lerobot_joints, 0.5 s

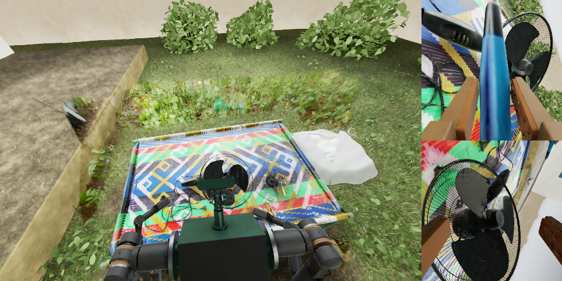R joints 116 -105 91 125 41 -71 8, 271 -246 266, 57 69 -44, 1 53 85, 58. L joints -117 -89 83 -119 -64 60 2, 425 325 241, 65 -69 -32, -13 -51 85, 21. Camera -115 33 1442, 68 -3 -73, -8 -100 -3
{"right_j1.pos": 116.4, "right_j2.pos": -105.3, "right_j3.pos": 90.9, "right_j4.pos": 124.7, "right_j5.pos": 40.7, "right_j6.pos": -70.8, "right_j7.pos": 8.1, "right_grip.pos": 80, "left_j1.pos": -116.9, "left_j2.pos": -89.3, "left_j3.pos": 82.7, "left_j4.pos": -119.4, "left_j5.pos": -64.0, "left_j6.pos": 60.0, "left_j7.pos": 1.7, "left_grip.pos": 29}

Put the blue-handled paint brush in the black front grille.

{"right_j1.pos": 116.2, "right_j2.pos": -114.2, "right_j3.pos": 89.3, "right_j4.pos": 109.1, "right_j5.pos": 57.2, "right_j6.pos": -63.7, "right_j7.pos": -3.7, "right_grip.pos": 80, "left_j1.pos": -114.1, "left_j2.pos": -101.1, "left_j3.pos": 94.0, "left_j4.pos": -115.4, "left_j5.pos": -68.5, "left_j6.pos": 56.7, "left_j7.pos": 0.7, "left_grip.pos": 0}
